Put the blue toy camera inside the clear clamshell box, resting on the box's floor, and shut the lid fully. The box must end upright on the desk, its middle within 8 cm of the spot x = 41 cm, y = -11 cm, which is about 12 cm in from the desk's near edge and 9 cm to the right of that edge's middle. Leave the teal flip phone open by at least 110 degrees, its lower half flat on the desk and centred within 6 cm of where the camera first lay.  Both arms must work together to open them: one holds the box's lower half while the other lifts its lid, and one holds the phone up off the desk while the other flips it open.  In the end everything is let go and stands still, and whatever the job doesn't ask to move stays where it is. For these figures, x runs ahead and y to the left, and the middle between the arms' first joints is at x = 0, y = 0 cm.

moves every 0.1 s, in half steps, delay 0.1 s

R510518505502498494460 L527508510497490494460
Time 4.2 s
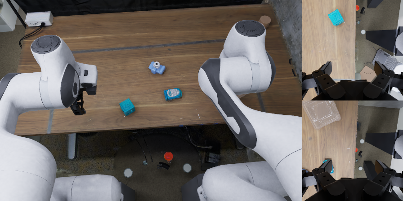C566 R559697345502600497510497401085e569611230 L433697337499600499507499400085e444611220

R519536510503494488460 L554518521491482487460
R523546512503492484460 L570522526489476483460
R529560512504492480460 L583530535484472481460
R533568515504490476460 L591534542482470478460
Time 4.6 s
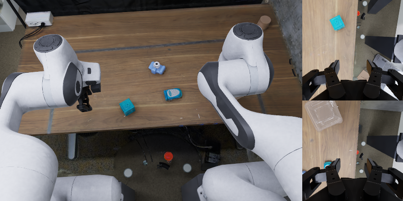C566 R561701347506600500513499401045e568611230 L441698338506600497516496401045e444610224

R533566515504492478460 L583534541482472480469
R533568517502492478468 L585534545482470480477
R533568517502494478484 L589534546482468478493
R531564517502494478495 L583532543484470481500
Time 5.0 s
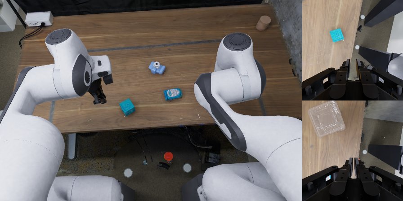C566 R565708348515599503517500401003e567610232 L451702342515598491527487404014e443607232

R529566516502494478500 L585532543484470479500
R529566516504494478500 L589534544484468479500
R527562516504494480500 L583532541484472481500
R527562514504494480499 L585532541484470481500
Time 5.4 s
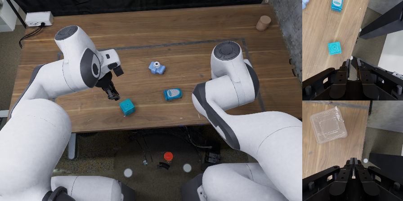C566 R569715350525597506521501402001e564608237 L463706347527595488538478410014e443605241

R527564514504492478499 L591534544484468479500
R525560512502494480499 L583532541484470481500
R521560510502494480499 L587534541484470481500
R521560510501492482499 L589534542482470480500
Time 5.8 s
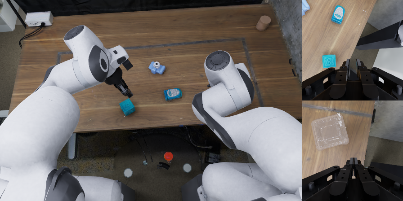C566 R573722352535593510525501403001e561607242 L475709351538591486548468418014e443603250

R519556510503492484499 L585532541484472481500
R515552507501488490499 L587534541484470481500
R514548505500484494499 L591534544484468479500
R510542503498484498499 L583532539484470481500
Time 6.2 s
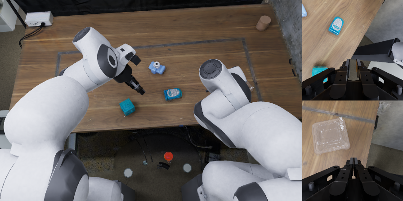C566 R577728354541590514531501405001e559605248 L488713356551585487555456429014e444603260

R510542501498482500499 L585534541484470481500
R510542501498478500499 L589534544482468480500
R508540501498478502499 L583532541483472483500
R510540499496478502499 L587536541484470481500
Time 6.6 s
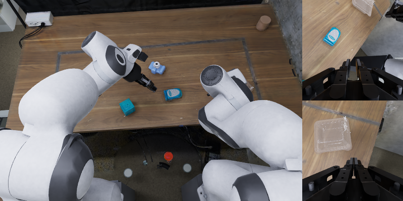C566 R578731355541589518538501408001e558605251 L498716360560579488559447439014e445604267

R510540499496476502499 L591536544484468481500
R510538499496478502499e517494540 L583534541483470483500
R508538497496476504499e521492542 L585536539484470481500
R508540497494476503499 L589536544482470480500
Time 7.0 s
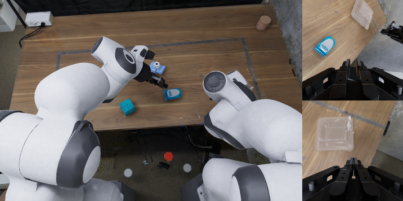C566 R580734355540589524549501413001e559604254 L512720365570571493561436453014e448606276

R504538496494478503499 L581534541484472481500
R504538496494478503499 L585536543484470481500
R504538496496476504499 L589538544484468481500
R506536495496478504499 L583536541483472483500
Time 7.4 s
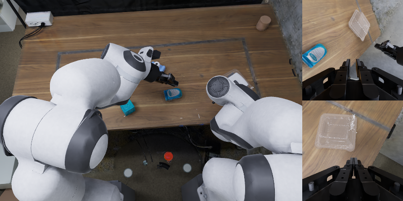C566 R580737356537589527557501418001e560604257 L522723369577564498560428465014e450608283

R507538493496478504499 L587538541483472483500
R505540492496478504499 L589538546484470481500
R503538492496482506499 L583536543486472481500
R500538494496482506499 L585538543486472481500
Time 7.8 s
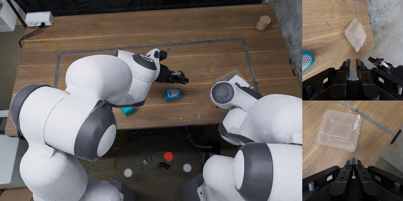C566 R582740355534588531568500427001e560603261 L535727374583555506556419482014e454612291

R500538498496480506499 L587540543488470481500
R500534500496482506499 L581538543490472481500
R502534504496480506499 L585542543488472481500
R501536506496480506499 L587542545488472481500
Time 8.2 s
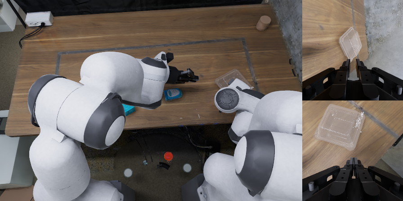C566 R583743354531589534575499434001e562603265 L547730379587547515549413495014e458617298

R500534506496482506499 L579540543489474483500
R501538506495480508499 L577550543487472483500
R503540506495476508499 L577560541488470481500
R504536504495482508499 L559554533491478485500
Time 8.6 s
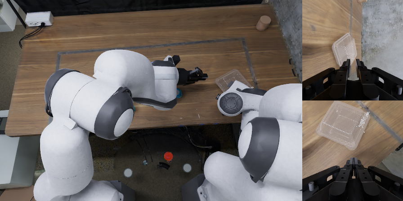C566 R584745354528588537581499442001e564603270 L557734383588541523541409506014e462622304

R502530504495490508499 L548566528495486494500
R498524506496496506499 L538568525498492498500
R496518504496498506499 L530564527
R494514503496498506499 L524560522
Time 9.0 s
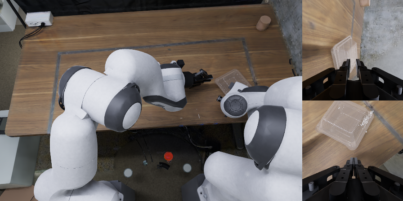C566 R585748355525589538584499446001e568604274 L564742386589537527536407511014e466629311

R494514501 L521556518
R496512502 L517548515
R500510500 L513542513
R502508500 L511536513
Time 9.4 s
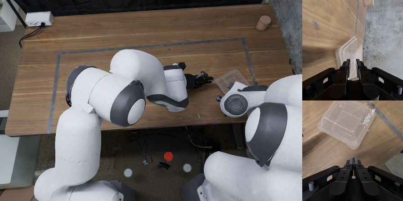C566 R584749355523590537585500447001e569604276 L566748387589538527536407512014e468634315

R502504500 L509534513
L509532511
L509532511
R500496500 L509528511
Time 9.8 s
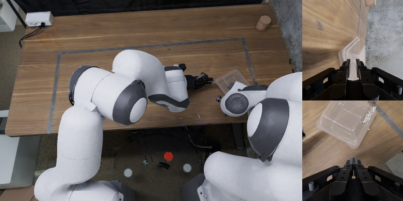C566 R584750355522590536585500447001e570604278 L566751387588538527536407512014e469636316

R500496498 L507522511
R500496498 L507518509
R500496498 L505514508
R500496498 L505514508
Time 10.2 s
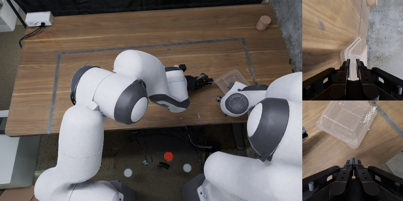C566 R584750355522590536585500447001e570604278 L566752387588538527536407512014e469637317

R500496498 L505512508
R500496498 L505512506
R500496498 L504510504
R500496498 L502506502
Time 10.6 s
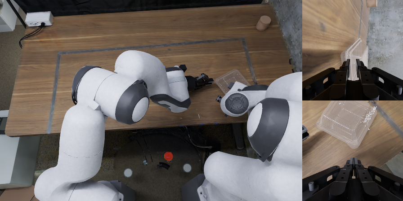C566 R584750355522590536585500447001e570604278 L567754388588538529536407512014e470638317

R500496498
R500496498
R500496498 L498496500
R500496498 L498496500
